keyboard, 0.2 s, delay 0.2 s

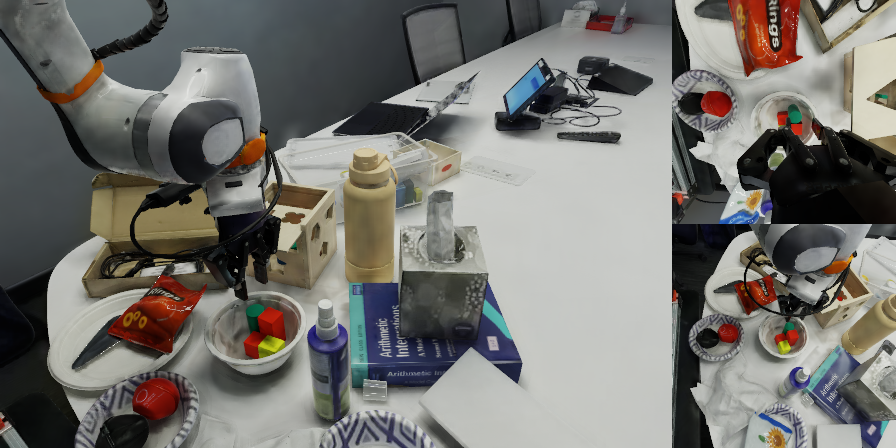R -149 450 555, -2 100 0, 55 1 83, 43. Camera 558, -2 53 85, 100 4 0

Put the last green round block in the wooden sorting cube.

> f4
